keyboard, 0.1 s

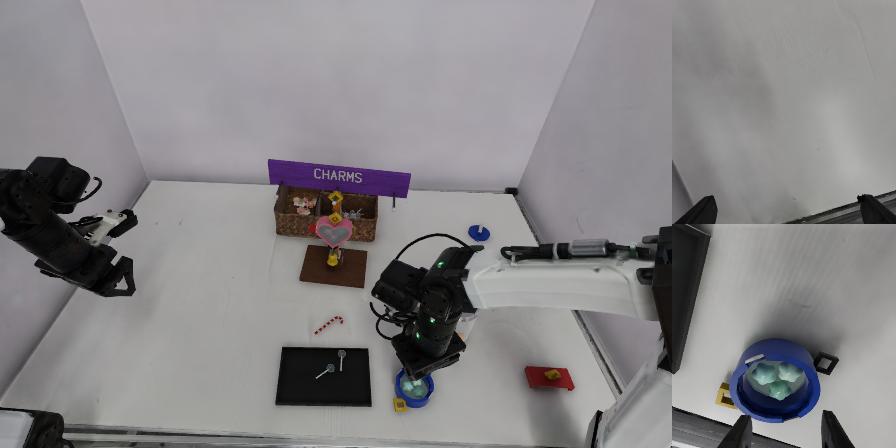R 159 627 325, 0 100 0, 91 0 42, 39. L -380 513 417, 9 97 24, 94 0 -35, 84. Camera 691, 1 67 75, 100 -2 0

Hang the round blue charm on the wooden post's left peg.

R> a1 r2 s3 i2 e2 z20
